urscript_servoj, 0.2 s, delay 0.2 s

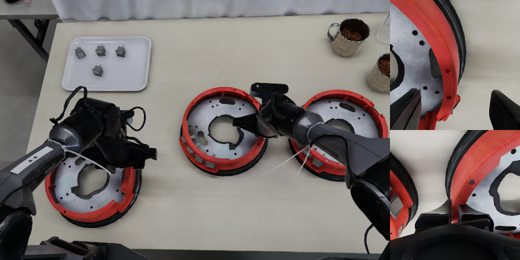R joints 35 110 -64 -17 36 51, 338 -104 63, 27 -2 -96, 5 100 0, 8. L joints -17 89 -48 -3 62 -18, 210 225 104, -14 1 -99, 5 -100 -1, 60. Camera 0 1 853, 38 8 -92, 6 -100 -7
servoj([0.6072, 1.9160, -1.1149, -0.2880, 0.6351, 0.8865]) # right
rq_move(234) # right
servoj([-0.2972, 1.5549, -0.8449, -0.0507, 1.0844, -0.3104]) # left
rq_move(103) # left

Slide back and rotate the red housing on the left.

servoj([0.6153, 1.9297, -1.1004, -0.2817, 0.6342, 0.8815]) # right
rq_move(255) # right
servoj([-0.2986, 1.6309, -0.7237, -0.0575, 0.8835, -0.3069]) # left
rq_move(115) # left
